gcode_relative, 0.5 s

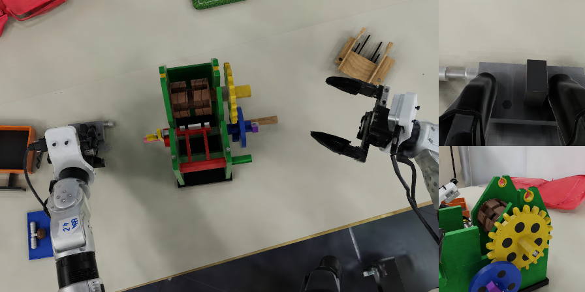R 317 -174 207, 55 83 11, 83 -55 -1, 81. L 445 214 21, 86 -12 -50, -13 -99 1, 27. Camera 149 32 835, 24 -7 -97, -27 -96 0

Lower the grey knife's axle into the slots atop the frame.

T1 G91 G1 X0.0 Y0.0 Z0.0 A0.0 B0.0 C0.0 S81.2
T2 G91 G1 X-0.1 Y-0.2 Z-0.4 A-0.4 B-0.3 C-0.3 S27.4
